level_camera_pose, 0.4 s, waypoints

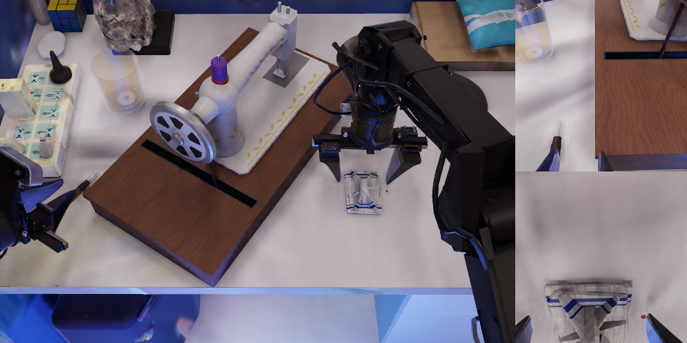R 161 724 489, 0 99 -15, 100 0 -4, 75. L -284 663 426, 52 37 77, 83 -1 -56, 26. Camera 745, -1 82 57, 100 1 0
R540681372500599485600500496075 L429666356552537577583499444026

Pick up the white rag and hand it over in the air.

R540685373500599486600499496072 L450650343552536577583498445033
